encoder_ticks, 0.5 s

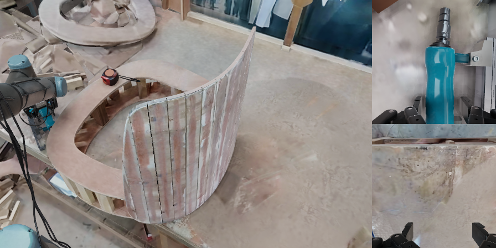R joints 45 -126 111 -94 -70 -40, 373 -505 411, 47 2 -88, 1 100 3, 87. L joints 122 -56 93 -126 -90 -32, 480 906 17, -1 -1 -100, -90 44 0, 60. Camera -33 -110 1095, 56 32 -77, 50 -87 0
2558,611,3313,975,1254,1588,87,3436,1409,3105,610,1021,1688,60

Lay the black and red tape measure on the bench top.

2558,611,3313,975,1254,1588,88,3435,1333,3039,752,1022,1688,60
